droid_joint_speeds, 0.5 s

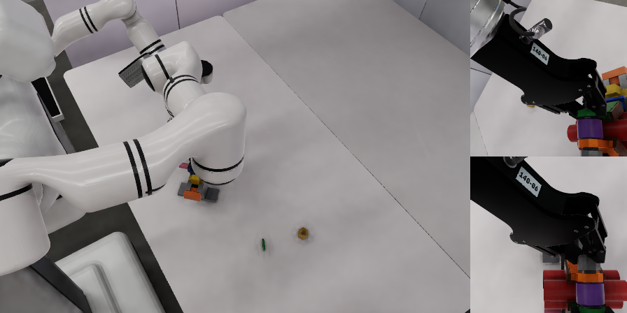R joints 81 90 -146 -90 73 68 42, 328 -1 160, 17 17 -97, 71 -70 0, 25. L joints -27 -111 84 81 112 80 -47, 370 47 163, 20 -72 -66, -50 51 -70, 22. Camera 115 -540 935, 29 50 -82, 86 -51 0

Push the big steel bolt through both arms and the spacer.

[0.00, 0.00, 0.00, 0.00, 0.00, 0.00, 0.00, 0.80, 0.02, 0.03, 0.07, 0.03, -0.03, -0.04, -0.03, 0.86]
